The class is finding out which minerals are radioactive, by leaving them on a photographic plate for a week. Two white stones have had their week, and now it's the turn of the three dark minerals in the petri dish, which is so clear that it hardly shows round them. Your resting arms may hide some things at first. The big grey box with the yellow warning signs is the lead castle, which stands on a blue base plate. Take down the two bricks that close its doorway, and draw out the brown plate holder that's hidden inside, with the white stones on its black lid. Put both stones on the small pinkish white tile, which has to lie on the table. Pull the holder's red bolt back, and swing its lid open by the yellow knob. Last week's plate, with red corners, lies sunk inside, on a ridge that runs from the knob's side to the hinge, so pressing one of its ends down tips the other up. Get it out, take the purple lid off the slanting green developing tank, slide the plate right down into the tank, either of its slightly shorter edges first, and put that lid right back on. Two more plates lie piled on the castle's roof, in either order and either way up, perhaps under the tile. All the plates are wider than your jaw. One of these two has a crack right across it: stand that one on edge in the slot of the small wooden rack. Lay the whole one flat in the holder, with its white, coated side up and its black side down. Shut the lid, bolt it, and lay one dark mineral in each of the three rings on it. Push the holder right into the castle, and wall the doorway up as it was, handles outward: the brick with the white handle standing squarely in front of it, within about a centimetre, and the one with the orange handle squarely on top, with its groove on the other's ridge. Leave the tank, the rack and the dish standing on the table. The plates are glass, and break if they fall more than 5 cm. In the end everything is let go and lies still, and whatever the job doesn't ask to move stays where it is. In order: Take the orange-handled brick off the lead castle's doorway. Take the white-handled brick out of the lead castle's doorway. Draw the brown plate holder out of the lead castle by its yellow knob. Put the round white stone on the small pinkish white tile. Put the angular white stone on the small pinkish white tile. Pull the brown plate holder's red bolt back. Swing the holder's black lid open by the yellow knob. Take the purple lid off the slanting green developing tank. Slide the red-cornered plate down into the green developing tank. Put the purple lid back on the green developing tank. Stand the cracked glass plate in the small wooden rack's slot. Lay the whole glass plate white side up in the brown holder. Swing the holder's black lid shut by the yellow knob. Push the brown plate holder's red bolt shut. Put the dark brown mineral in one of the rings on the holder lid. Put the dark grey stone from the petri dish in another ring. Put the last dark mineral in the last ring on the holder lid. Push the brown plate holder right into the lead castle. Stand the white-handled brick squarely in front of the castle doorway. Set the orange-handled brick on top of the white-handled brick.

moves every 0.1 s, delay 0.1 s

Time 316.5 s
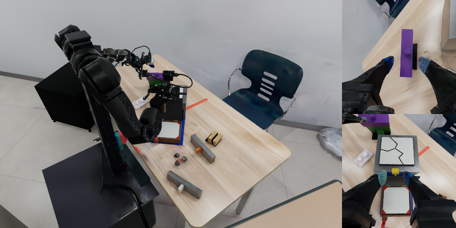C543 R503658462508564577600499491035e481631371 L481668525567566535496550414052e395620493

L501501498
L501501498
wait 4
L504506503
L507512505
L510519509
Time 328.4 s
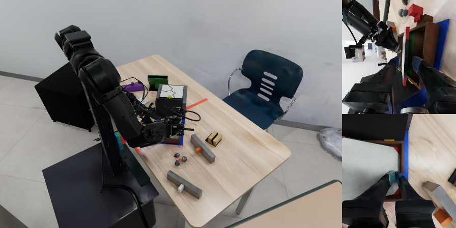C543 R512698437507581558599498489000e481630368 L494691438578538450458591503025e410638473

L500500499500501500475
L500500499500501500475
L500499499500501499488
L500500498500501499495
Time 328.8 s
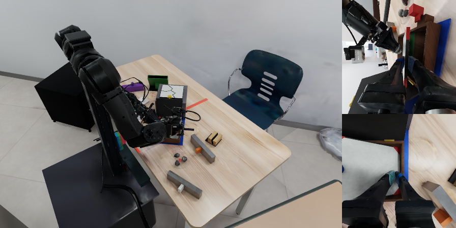C543 R512698437507581558599498490000e481630368 L494691438578538450458591504006e410638472

L499500498500500500495
L500500499500500500495
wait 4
R501488499 L495494500
R502476497 L490489500
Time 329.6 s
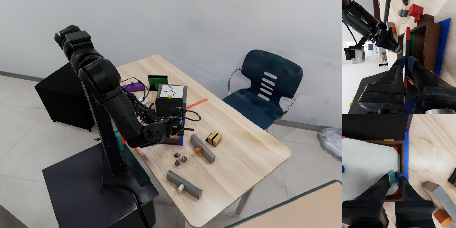C543 R511697437506582558600500491000e481629366 L493691438578538450458591504006e409637473

R504464491 L487486501
R507456486501502498500 L487485502
R500459472501501498500 L485478502
R495463462502500498500 L483473503
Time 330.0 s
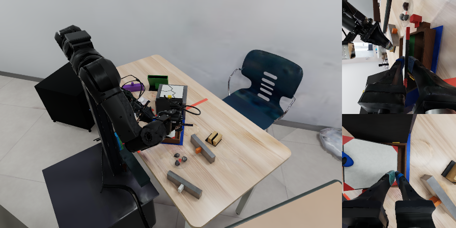C543 R508683431503581558600502492000e481622357 L487685438577540450457590505006e402635477

R495477464 L484464503500501499495
R498485475501502497500 L486458505501502500495
R501491489501502498500 L492446509503506500495
R505494496 L497438512504510501495
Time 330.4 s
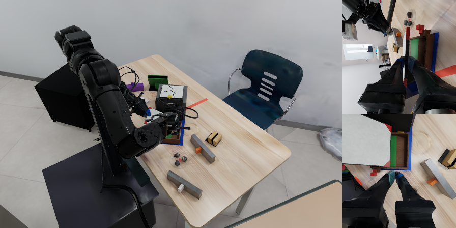C543 R505679419503582557600502492000e480613346 L481673439574542448455589508006e395629483

R508494502501502497500 L504433520505509500495
R508495502501502497500 L506434525505506500495
R508496502501502498500 L510439533503500501495
R508496502501502498500 L513443538501495501495
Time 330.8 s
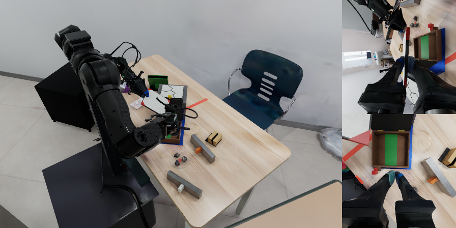C543 R504678419504582557600501492000e480611346 L481647448566549443450585515006e394619493

R507496501 L517451546499487503495
R505497501 L520456550497481504495
R503498500 L520464549495477505495
L519470546494474506495e505472516
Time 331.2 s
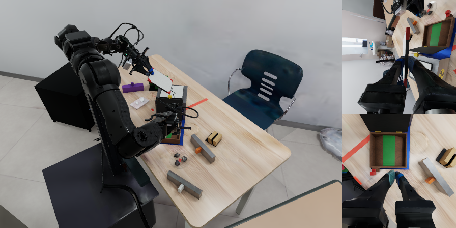C543 R506677419505582558600500491000e480611346 L488629466574550455442582496006e396613498

L514478541495473507495
L512480536495473507495
L509483530494474507495
L507484527494475506495
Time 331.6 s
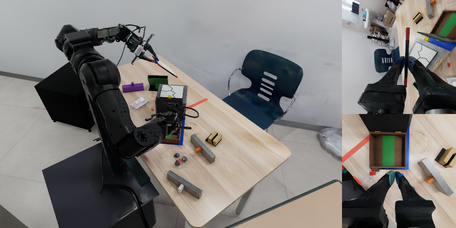C543 R506677419506582558600500491000e480611346 L492624481579559481439571464006e399606502

L503490525495474507495e510487506
L501493525496473507495e511487506
L497503525496474508495
L495510526496473507495
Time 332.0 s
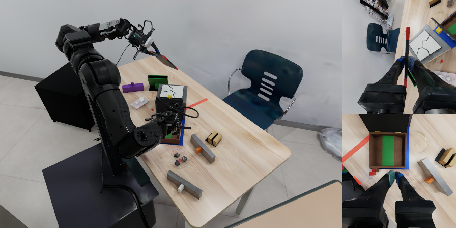C543 R506677419506582558600500491000e480611346 L492623492574567506451560437006e403604503

L492523528496473507495
L490533532497473507495
L488545535498474507495
L489551536498475506495
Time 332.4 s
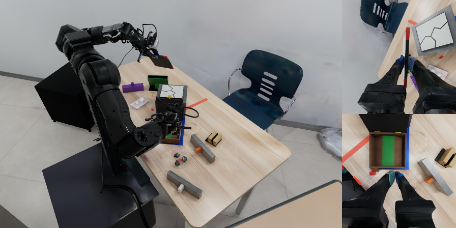C543 R506677419506582558600500491000e480611346 L489633502563573526470554421006e405606503

L490550533498479505495
L491545530498482504495
L493532523499487502495
L495522516500491501495
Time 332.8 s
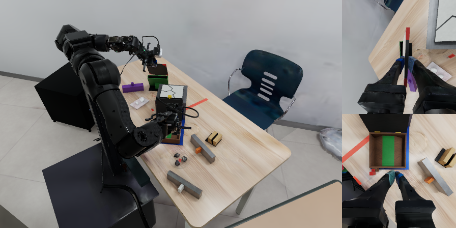C543 R506677419506582558600500491000e480611346 L485654516547579540491550414006e406612500

L499509509500496500495
L501502504
L500499502
L500498501
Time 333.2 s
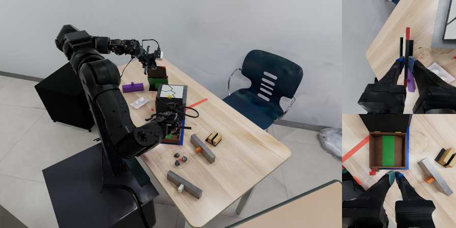C543 R506677419506582558600500491000e480611346 L484656517545579542494549413006e407613500

L501498502
L500498502
hold
L501503504
L502508508501499500495
L500511509
L500511506
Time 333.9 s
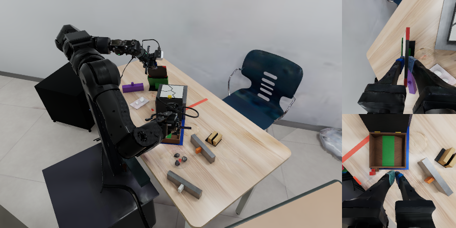C543 R506677419506582558600500491000e480611346 L485658520546578543496550414006e407613499

L500514508
L499519510
L499523513
L500527514
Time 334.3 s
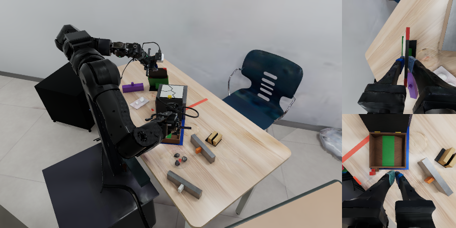C543 R506677419506582558600500491000e480611346 L485664524546578543496550414006e408615499

L500529516
L500529516
L499524514
L499520511
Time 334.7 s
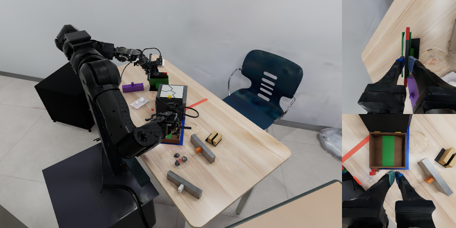C543 R506677419506582558600500491000e480611346 L486675530546578543496550414006e411618497

L499511506
L499504502
hold
hold
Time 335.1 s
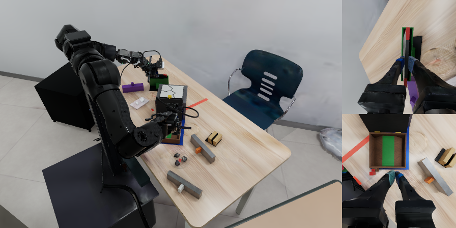C543 R506677419506582558600500491000e480611346 L485678531545578543496550413006e412619496

L501499500500501500521
L501499500500501500521
L500500500500500500515
hold
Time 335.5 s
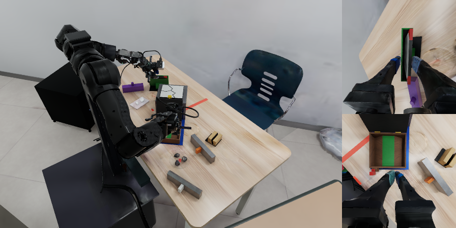C543 R506677419506582558600500491000e480611346 L486678531545578543495550414025e412618496

hold
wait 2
L494491496
L489482491500501499500
L479481490498499497527
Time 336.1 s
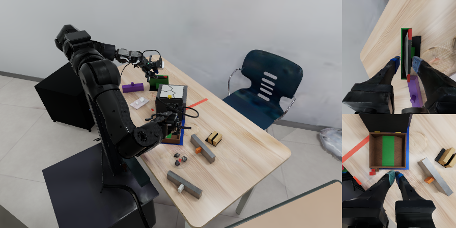C543 R506677419506582558600500491000e480611346 L484675530546578543494551414025e408617497

L471485490495497496527
L456499496490494494515
L446510501485492491500
L438523507483491491500
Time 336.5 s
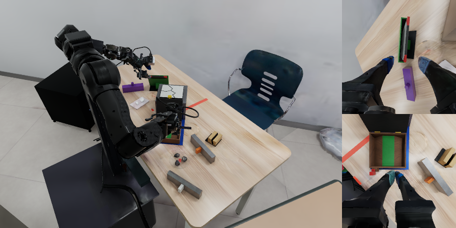C543 R506677419506582558600500491000e480611346 L469673527552578534506537407051e394611498

L439529510483492491500
L443533509482493492500
L446531510482493493500
L460523507487495495500
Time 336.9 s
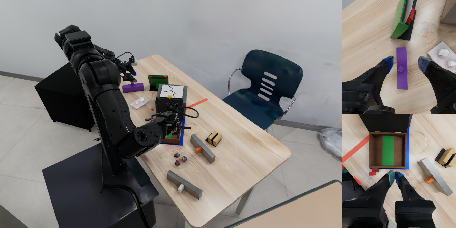C543 R506677419506582558600500491000e480611346 L448684529562576518517509402051e385607496

L471516506491496497500
L488508500494498498500
L494504500
hold
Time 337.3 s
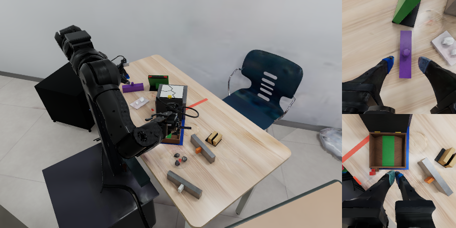C543 R506677419506582558600500491000e480611346 L442688531564576514520501402051e384608495

hold
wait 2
L502508500
L505515500
L510521500
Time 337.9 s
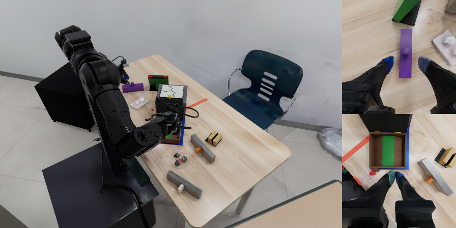C543 R506677419506582558600500491000e480611346 L442691530563576514521500402051e386611494

L512524503
L511521503
L508516504
L504507504500500500460
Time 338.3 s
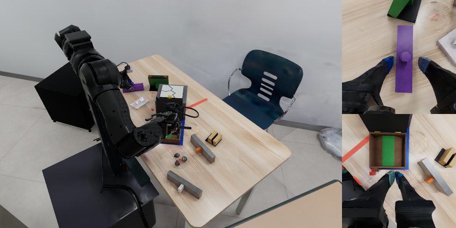C543 R506677419506582558600500491000e480611346 L446699530564576513521500402051e392618493

L501501503500500500460
L501499502501500500463
L501499501501500500469
L501499501501500500469
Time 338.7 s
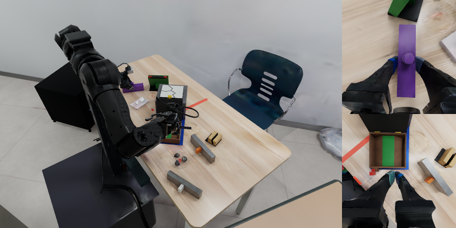C543 R506677419506582558600500491000e480611346 L446700531564576513521499402032e394619493

L501499501500500500469
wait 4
L501493500
L501486500501501500490
L502479492505503497490
L503477482508505494490
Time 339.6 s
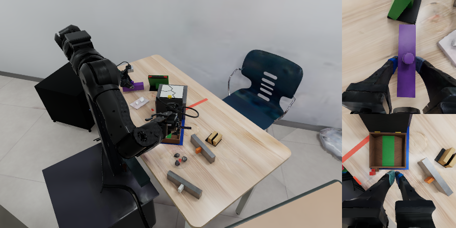C543 R506677419506582558600500491000e480611346 L446695531564575515519503402032e390616494

L514472469509511494490
L523467464510515495490
L538463470513514497490
L545465478515511500490
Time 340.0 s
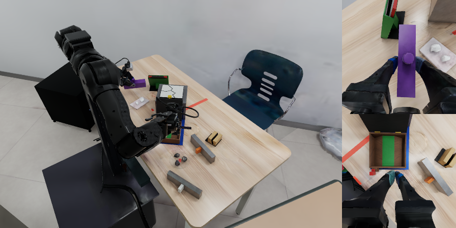C543 R506677419506582558600500491000e480611346 L453685521570570516506516401032e384609495

L554468487517505501490
L559471494519501502490
L558481497515500502490
L553488503512500501490
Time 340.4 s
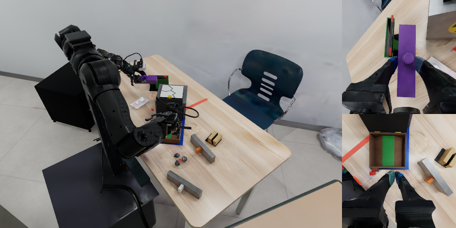C543 R506677419506582558600500491000e480611346 L473674517567568529498541409032e390612496

L536497507508499501490
L524500508505499501490
L510502505
L503500502
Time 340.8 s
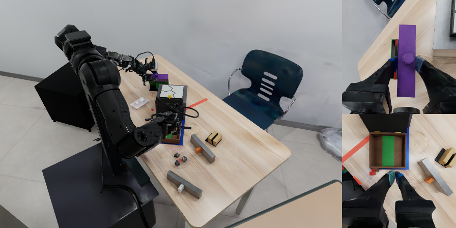C543 R506677419506582558600500491000e480611346 L486673519565566537498550413032e401619495

hold
hold
L501497509500501499490
L501495518
L500499522
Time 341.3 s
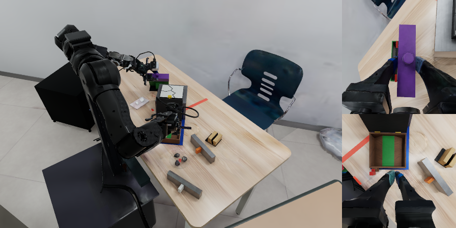C543 R506677419506582558600500491000e480611346 L487672521566566535496550413032e402619496

L500504521
L500509514
L501511508
L501510505
